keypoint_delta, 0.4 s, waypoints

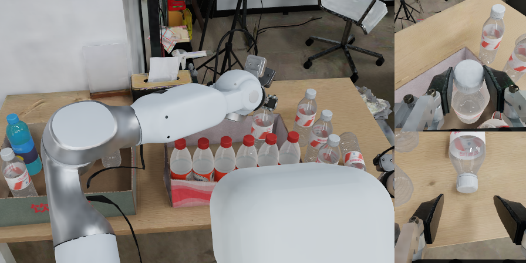R 491 907 766, 5 76 65, 100 0 -7, 53. L 190 698 887, 36 62 70, 89 0 -46, 32. Camera 986, 0 67 74, 100 0 0

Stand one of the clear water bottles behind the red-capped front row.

R500500500504500499495500500 L539519503472498516530498486
